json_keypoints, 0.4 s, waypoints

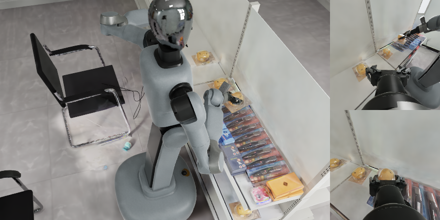R 454 88 137, 75 33 -57, 40 -92 0, 73. L 259 503 212, 53 -52 -67, -70 -72 -1, 102. Camera -308 -945 1432, 19 62 -76, 96 -29 0
{"right": {"points": [363.5, 48.7, 205.7, 435.4, 130.5, 137.0, 472.5, 45.3, 137.4]}, "left": {"points": [195.4, 564.9, 292.4, 217.0, 459.4, 211.7, 302.0, 546.5, 212.4]}}

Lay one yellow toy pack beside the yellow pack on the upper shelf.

{"right": {"points": [374.6, 153.9, 181.6, 455.7, 224.1, 112.7, 481.3, 142.4, 112.9]}, "left": {"points": [195.2, 565.0, 292.2, 216.7, 459.4, 211.5, 301.8, 546.5, 212.2]}}
